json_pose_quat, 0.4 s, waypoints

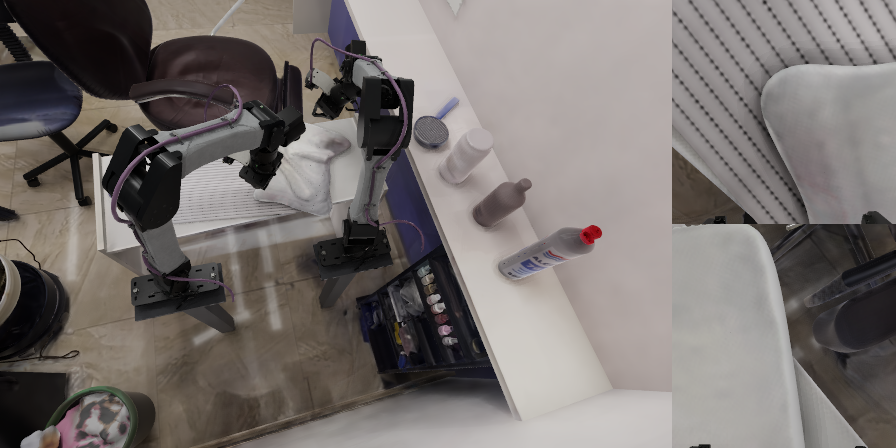R 422 -221 104, 33 45 -83, 80 -60 -1, 35. L 203 -12 117, 13 11 -99, 78 -62 3, 34. Camera -253 6 881, 35 -22 -91, -25 -96 13
{"right": {"position": [0.422, -0.221, 0.104], "rotation": [0.136, -0.857, -0.424, -0.261], "gripper": 0.035}, "left": {"position": [0.203, -0.012, 0.117], "rotation": [0.023, -0.897, -0.434, -0.083], "gripper": 0.034}}

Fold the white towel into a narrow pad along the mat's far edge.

{"right": {"position": [0.439, -0.204, 0.089], "rotation": [0.165, -0.820, -0.476, -0.272], "gripper": 0.034}, "left": {"position": [0.190, -0.037, 0.099], "rotation": [0.041, -0.872, -0.485, -0.059]}}
